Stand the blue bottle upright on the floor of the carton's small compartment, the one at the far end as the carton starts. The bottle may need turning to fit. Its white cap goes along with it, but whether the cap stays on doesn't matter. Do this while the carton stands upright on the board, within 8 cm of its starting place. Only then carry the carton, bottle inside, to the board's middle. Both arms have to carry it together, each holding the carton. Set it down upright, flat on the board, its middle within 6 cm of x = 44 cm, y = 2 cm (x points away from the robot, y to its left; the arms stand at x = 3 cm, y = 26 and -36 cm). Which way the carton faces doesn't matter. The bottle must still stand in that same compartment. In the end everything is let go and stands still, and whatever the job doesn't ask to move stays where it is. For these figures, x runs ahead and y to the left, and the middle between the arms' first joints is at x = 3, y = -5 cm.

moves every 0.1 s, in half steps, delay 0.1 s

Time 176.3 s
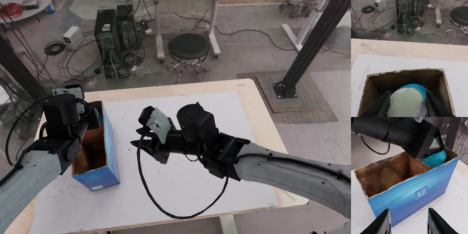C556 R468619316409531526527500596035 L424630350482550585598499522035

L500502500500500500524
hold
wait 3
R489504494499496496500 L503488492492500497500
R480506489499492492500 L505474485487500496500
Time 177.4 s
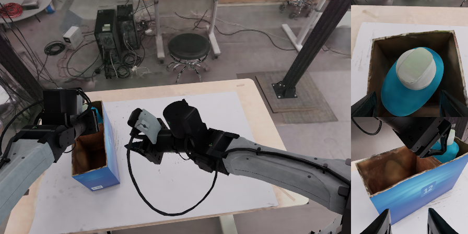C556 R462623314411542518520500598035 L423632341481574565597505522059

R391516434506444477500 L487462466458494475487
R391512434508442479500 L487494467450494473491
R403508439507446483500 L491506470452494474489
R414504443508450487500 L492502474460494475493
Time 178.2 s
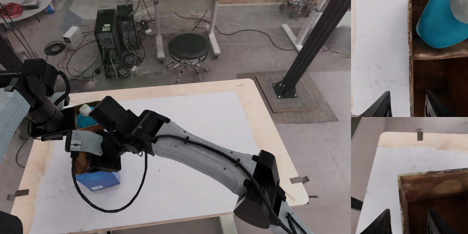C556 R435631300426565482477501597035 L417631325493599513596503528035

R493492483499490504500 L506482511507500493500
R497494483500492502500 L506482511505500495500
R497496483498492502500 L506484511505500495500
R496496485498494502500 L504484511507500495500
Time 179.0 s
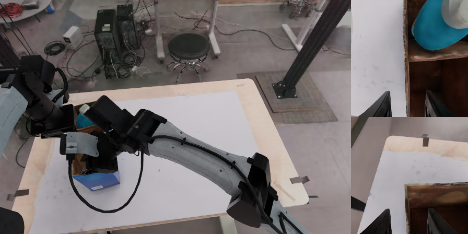C556 R434630298426564478472500596035 L418629326496599515596500528034

hold
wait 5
R498506500 L500510500
R496512499500502498500 L500518502
R492526499503502494500 L500536502
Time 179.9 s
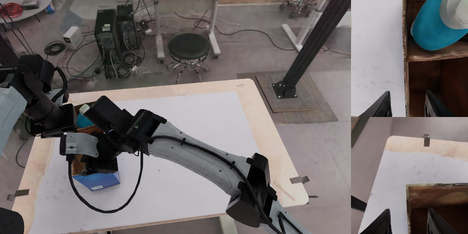C556 R434630298426563478472500596035 L418629327496599516596499528034

R488536498503502492500 L500556498498502502500
R484544497503502492500 L501566492494502501500
R484544499505502493500 L502564490
R488532502505504493500 L501550492
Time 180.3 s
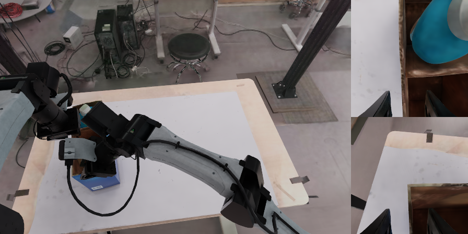C556 R432636297428566477471501596035 L418636328496599516596499528034

R491522505507504495500 L502542490
R495510507507504497500 L502528490
R497504508504504499500 L502520490
R499500508 L502514490
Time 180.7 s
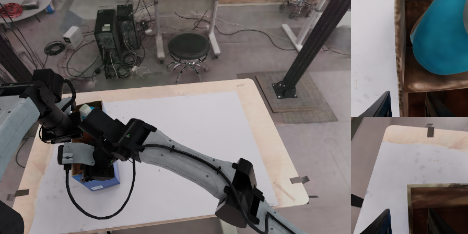C556 R430639296429567478471501596035 L418641328496599516596499528034

R499504506 L502514490
R499504506 L502514490
R499504504 L502512490
R499504504 L501506492
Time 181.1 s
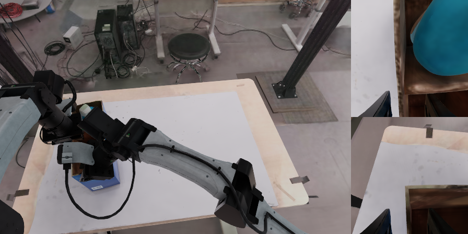C556 R430639297429568479472500596035 L418642328496599515596499528034

L499500496
hold
hold
L500494500
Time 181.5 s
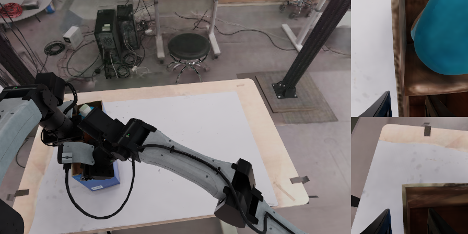C556 R430639297430568480473500596035 L418644327497599514596500527034

L500494500
L500494500
L500494500
L500496500
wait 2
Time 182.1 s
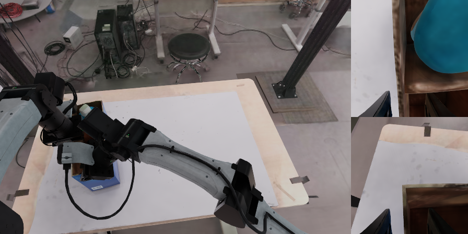C556 R430639297430568480473499596035 L418643327497599514596499527034

hold
hold
R500500500500498500466 L500500500500502500466
R500500500500498500466 L500500500500502500466
R500500500502500502488 L500500500500502500489
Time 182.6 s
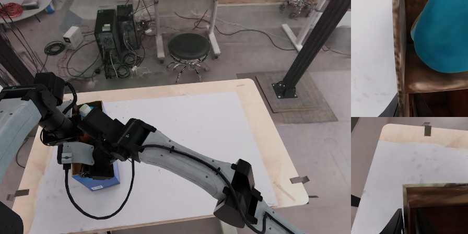C556 R430639297430568480472499596008 L418643327496599515596500526007

R503500505
R506500503
R506500503
R510492504 L506492501
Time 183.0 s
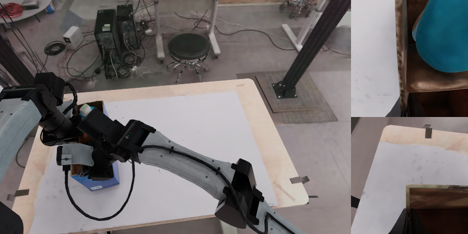C556 R430639297429568480471498596003 L418643327496599515597500525003

R515484505 L512482502500496498498
R527466507 L523466506
R537450508 L533448511
R556448515 L553446523506496499498
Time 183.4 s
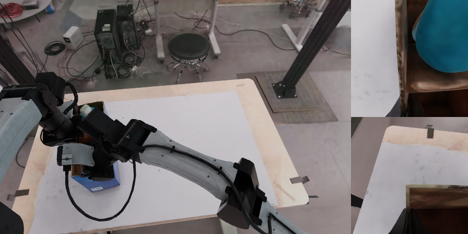C556 R431637295429567478471500596003 L419642326496599513597500526003

R571458526 L569452536508496499498
R592476533 L589468537506496499498
R604486535 L601478539506494499498
R612490535 L608484536504492499498
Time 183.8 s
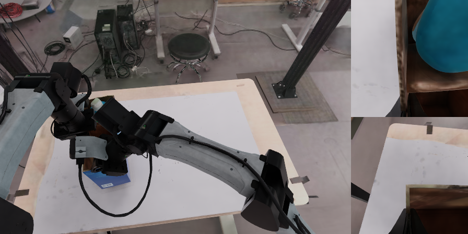C556 R442632298430568479472500596003 L431636328497599513597500524003

R612490535 L610484536504492499498
R610488532 L607482538506492499498
R610490532 L608482536506492499498
R600490531 L598484534506490499498
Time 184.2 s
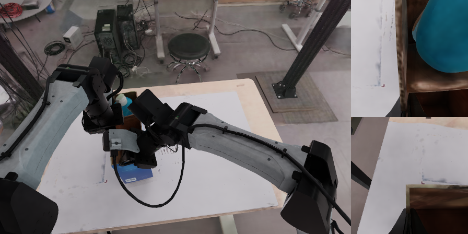C556 R461631302430568479473501596003 L449636332498599512597499524003

R591492527 L588484531506490499498
R569502524 L567496525506490499498
R554512517 L553508521506492499498
R532522513 L532520515504492499498
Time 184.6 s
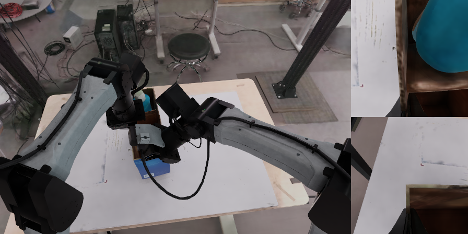C556 R474632305430568479472501596003 L462636335497599512597500524003

R520530513 L520526515504494499498
R514530512 L512528512504494499498
R511528506 L509528506502494498498
R507520505 L507520505502494498498
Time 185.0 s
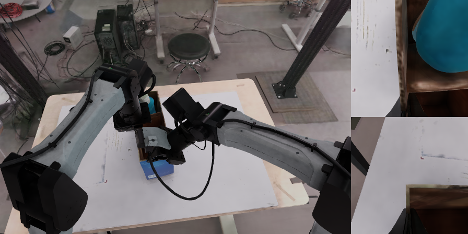C556 R476637306429568479472500596003 L465641336496599513597500524003

R505516507 L503514505504492499498
R503510507 L501508504504492499498
R503504505 L502506502502494498498
R503502505 L502504502500494498498
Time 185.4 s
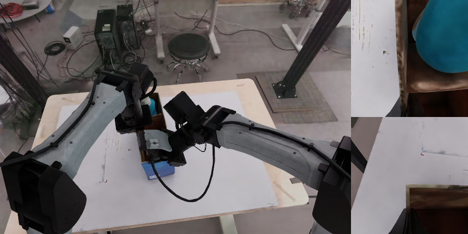C556 R477639306430568480472499596003 L465643336497599514597500525003

R503500505 L502504502
R503500505 L502504502
R501500504 L502504502
R503500505 L502504502
R504500503
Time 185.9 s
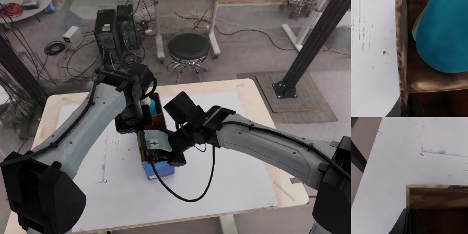C556 R477639306429568480472499596003 L465643336496599514597500525003

hold
hold
hold
hold
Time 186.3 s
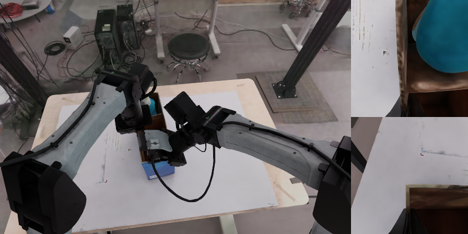C556 R477639306429568480471499596003 L465643336496599514597500525003

hold
hold
R502500502498502498527 L502502502500498500528
R500500502498502498527 L502502500500498500528
R498498500500500500518 L498502498498504502517
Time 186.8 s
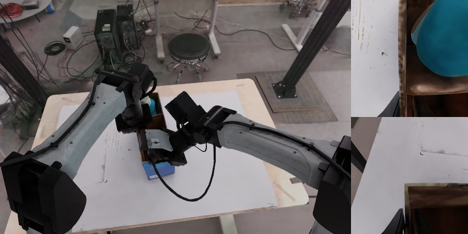C556 R477640307429568480473500596019 L465643337497599516595498530021

R495498495 L497502495497510504500
R495498493 L497502495497512504500
R495498493 L499502496497512504500
R495478495 L497484495499512506500
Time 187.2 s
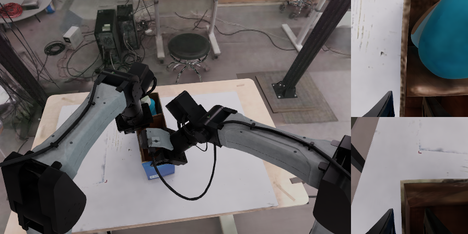C556 R478640307429568481474500597028 L465643337497599516595498532030

R497462495 L496464497501510506500
R498420500504496503500 L495426503509508506500
R497386504507496507500 L496394512517508505500
R530384501510496512500 L466396498517506507500
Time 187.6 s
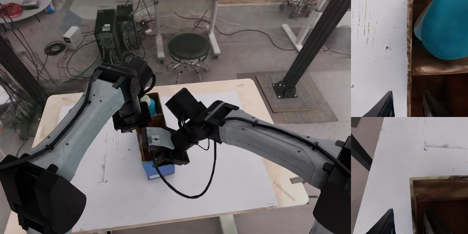C556 R479636306432570478474506596028 L465636335496599514596500528030

R566400493512496512500 L435408487515504507500
R574418492510496512500 L429428478511504506500
R562438490510496512500 L428428482513502504500
R532466489507494509500 L454448484510502504500
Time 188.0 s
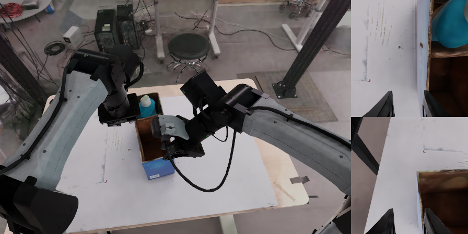C556 R489622305431569480475502597028 L457625333496598518596499527030

R516486488503492505500 L477472490505504505500
R505490493501494504500 L488488496503504505500
R503488494503494507500 L490490496503502505500
R503488496503496507500 L490488496
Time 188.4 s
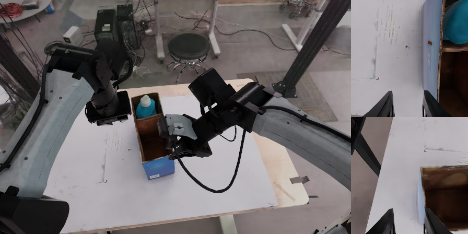C556 R491621304431569480474501596028 L454621331496598519597499526030

R503488496501496506500 L490486498
R503488496503498505500 L492486499
R500488498 L492486499
R500490498 L494488499
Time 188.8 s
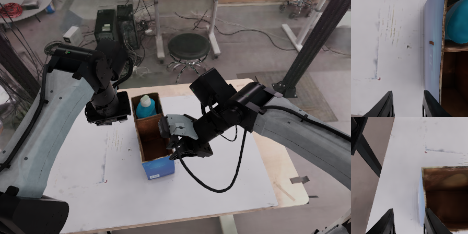C556 R492620304430568480473501596028 L454621331495598520597500525030

R498496500 L496492499
hold
hold
hold
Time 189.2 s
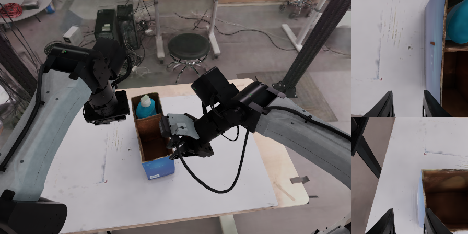C556 R492619304429568480472499596028 L453620331494598521597501525030

hold
hold
hold
hold
